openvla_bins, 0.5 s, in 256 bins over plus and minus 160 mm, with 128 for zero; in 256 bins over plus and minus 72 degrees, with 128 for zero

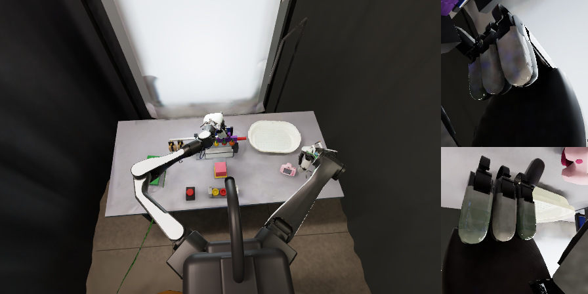R 444 108 1267, -60 58 56, -28 50 -82, 52, tips 32 108 74, 36 34 81, 25 72 2, 41 69 -11, 56 66 -23. L 20 -76 1197, 76 25 60, -10 -87 48, 18, tips 29 -95 72, 31 -54 78, 11 -76 7, 25 -76 -5, 40 -76 -18. Camera 1219, 1 -50 -87

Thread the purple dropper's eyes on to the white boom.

128 128 128 128 128 128 159 128 128 128 128 128 128 128 128 128 128 128 128 128 128 128 116 129 128 128 128 128 0 128 128 128 128 128 128 128 128 128 128 128 128 128 128 128
